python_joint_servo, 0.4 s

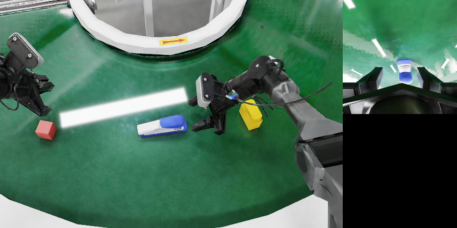R joints 6 135 -102 48 67 -101, 450 -93 43, -1 67 -74, -100 2 3, 62. L joints 5 108 -95 -31 57 72, 476 247 194, 49 -39 -78, 77 60 19, 5. Camera 35 6 829, 47 -4 -88, -9 -100 0
right.servo_j([0.102, 2.356, -1.785, 0.841, 1.167, -1.770])
right.gripper.move(0.062)
left.servo_j([0.079, 1.887, -1.654, -0.547, 0.992, 1.255])
left.gripper.move(0.005)

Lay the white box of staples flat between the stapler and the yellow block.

right.servo_j([0.085, 2.261, -1.865, 0.658, 1.160, -1.351])
